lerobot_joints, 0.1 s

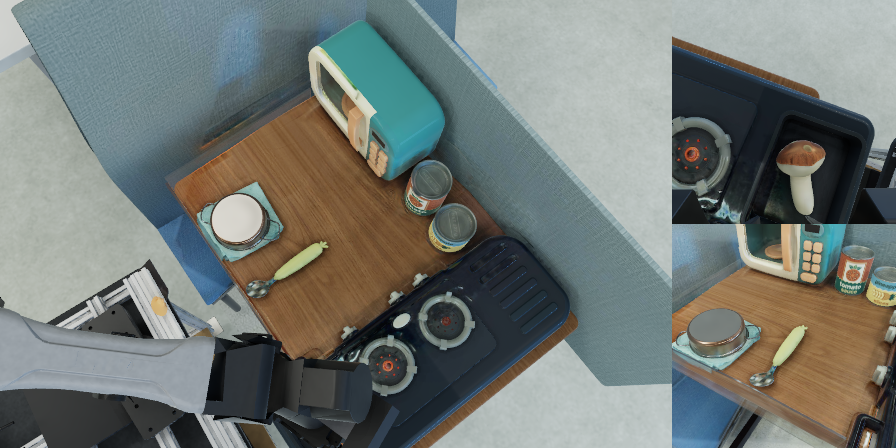R joints -42 79 54 -39 12 24, 202 -206 108, 18 -44 -88, -93 -36 -1, 34. Camera 226 -214 889, 17 24 -95, 81 -59 0
{"j1.pos": -42.1, "j2.pos": 79.1, "j3.pos": 53.8, "j4.pos": -38.7, "j5.pos": 12.0, "j6.pos": 24.2, "grip.pos": 46}

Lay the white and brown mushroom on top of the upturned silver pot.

{"j1.pos": -44.0, "j2.pos": 77.4, "j3.pos": 51.1, "j4.pos": -37.2, "j5.pos": 12.3, "j6.pos": 22.4, "grip.pos": 49}
